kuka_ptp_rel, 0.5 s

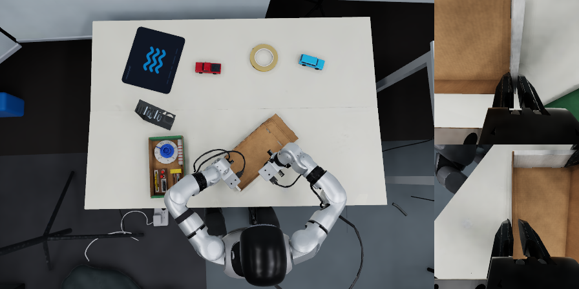R joints -71 -54 67 7 14 -2 78, 248 -80 60, -27 34 -90, 77 63 0, 13. L joints -93 52 -103 -9 -1 14 -57, 262 99 20, 2 1 -100, -63 78 0, 9. Camera 224 109 1222, 11 0 -99, -4 -100 0

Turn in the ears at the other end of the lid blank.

R: PTP_REL {A1 8.95, A2 -21.98, A3 0.20, A4 -27.60, A5 -9.29, A6 -8.96, A7 -17.66}
R: GRIP(12.4)
L: PTP_REL {A1 -1.53, A2 -2.89, A3 -1.93, A4 21.11, A5 8.02, A6 -34.90, A7 3.16}
L: GRIP(0.0)
